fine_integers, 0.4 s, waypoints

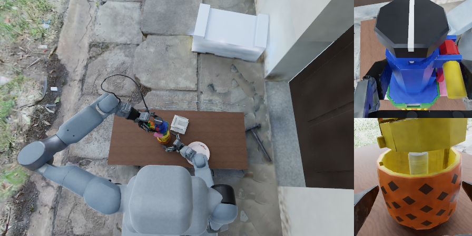R 357 61 200, 54 80 -25, 83 -56 -2, 100. L 352 68 516, -19 -80 -57, -97 23 0, 65. Camera 70 -38 1529, 31 1 -95, 3 -100 0
35717,6109,20042,-18673,-9733,-14322,10025,35194,6782,51629,14142,-17926,7441,6531

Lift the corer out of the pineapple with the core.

33343,2559,21766,-18480,-9890,-14481,10140,33262,3250,51754,14111,-17901,7407,5416
